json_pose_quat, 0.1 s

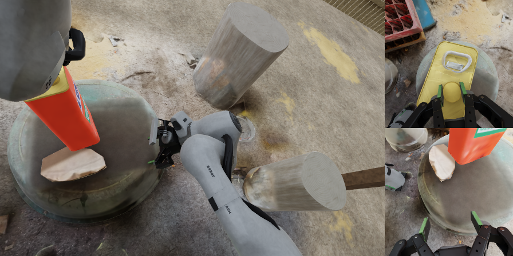R 505 99 386, -15 57 -81, 97 26 0, 88. L 574 416 569, 19 36 -91, 88 -47 0, 40. Camera 292 112 1028, 48 -21 -85, 16 -93 32
{"right": {"position": [0.505, 0.099, 0.386], "rotation": [0.248, -0.580, -0.753, -0.188], "gripper": 0.088}, "left": {"position": [0.574, 0.416, 0.569], "rotation": [0.105, -0.838, -0.505, -0.178], "gripper": 0.040}}

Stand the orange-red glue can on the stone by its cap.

{"right": {"position": [0.505, 0.099, 0.385], "rotation": [0.248, -0.580, -0.753, -0.189]}, "left": {"position": [0.545, 0.413, 0.568], "rotation": [0.119, -0.808, -0.551, -0.172], "gripper": 0.025}}
